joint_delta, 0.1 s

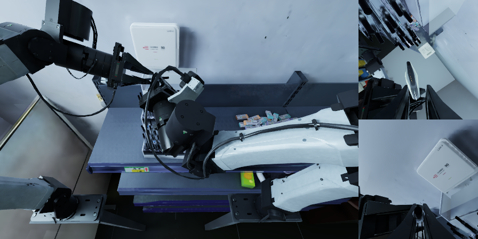R joints 73 86 44 61 57 36, 244 14 331, 95 25 18, 30 -56 -78, 9. L joints -26 78 77 -41 48 -107, 257 44 324, 12 -89 -44, 79 -18 58, 23. Camera -78 -39 576, 61 0 -79, -1 -100 0

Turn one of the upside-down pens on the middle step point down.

R502496501498509500491 L500500500500500500502
